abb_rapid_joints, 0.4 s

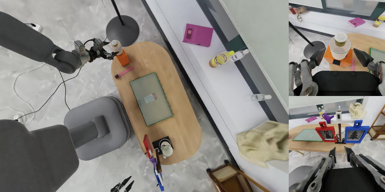R joints -147 45 40 116 33 25 9, 167 -343 213, 81 15 -57, 19 -98 0, 29. L joints 70 -10 23 -113 -77 -29 -49, 361 464 201, 76 32 -57, 39 -92 0, 88. Camera 411 54 841, 2 6 -100, 93 -37 0
T_ROB_R: MoveAbsJ [-146.8,45.0,40.1,116.4,32.7,25.2,8.6], vmax, fine, tool0;
T_ROB_R: g_MoveTo 29.0;
T_ROB_L: MoveAbsJ [69.5,-10.5,23.2,-113.3,-76.7,-29.2,-49.4], vmax, fine, tool0;
T_ROB_L: g_MoveTo 87.6;

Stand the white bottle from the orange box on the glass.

T_ROB_R: g_MoveTo 30.4;
T_ROB_L: MoveAbsJ [68.3,-12.4,22.7,-110.7,-77.3,-27.5,-48.0], vmax, fine, tool0;
T_ROB_L: g_MoveTo 88.0;
